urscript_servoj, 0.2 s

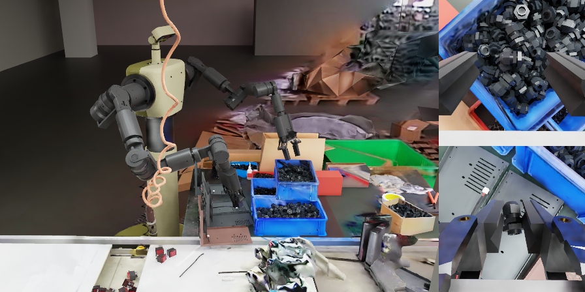R joints -48 57 56 -86 65 89 -30, 479 -239 93, 13 40 -91, 87 -49 -9, 19. L joints -150 -104 143 -54 -29 81 -26, 643 93 198, 36 -17 -92, -43 -90 0, 62. Camera 949 -1738 917, -32 88 -34, 94 34 0
servoj([-0.8342, 1.0033, 0.9737, -1.5054, 1.1338, 1.5531, -0.5191]) # right
rq_move(193) # right
servoj([-2.6233, -1.8197, 2.5041, -0.9492, -0.5115, 1.4212, -0.4610]) # left
rq_move(50) # left

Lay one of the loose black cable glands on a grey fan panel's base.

servoj([-0.8477, 1.0107, 0.9683, -1.4837, 1.1215, 1.5313, -0.5371]) # right
rq_move(255) # right
servoj([-2.6037, -1.8204, 2.5052, -0.9228, -0.5063, 1.3776, -0.4425]) # left
rq_move(97) # left
